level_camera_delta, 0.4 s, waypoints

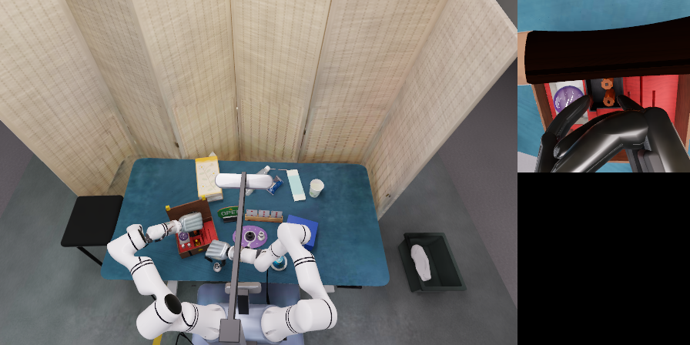R -170 1323 389, -17 85 -49, -93 3 37, 43, tips -25 98 119, -42 131 139, -43 79 93, -54 79 74, -68 84 61. L -301 1296 574, -14 99 7, 96 12 25, 27, tips 30 95 118, 53 120 135, 49 78 87, 63 78 74, 72 83 55. Camera 1402, 2 83 56, 100 -2 0

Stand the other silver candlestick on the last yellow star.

R499540497500499500505t500500500i500499500m500500500r500500500 L500500500500500500507t500500499
